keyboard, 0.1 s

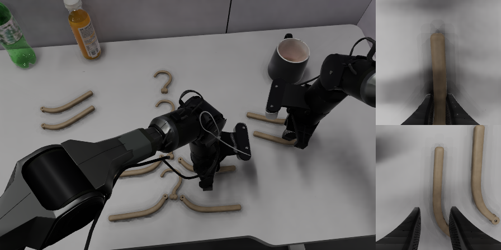R 225 643 347, -16 99 4, 28 0 96, 26. L 44 700 276, 9 100 -2, 4 -2 -100, 11. Camera 714, 0 87 49, 100 0 0

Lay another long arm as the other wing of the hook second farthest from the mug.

L> x11
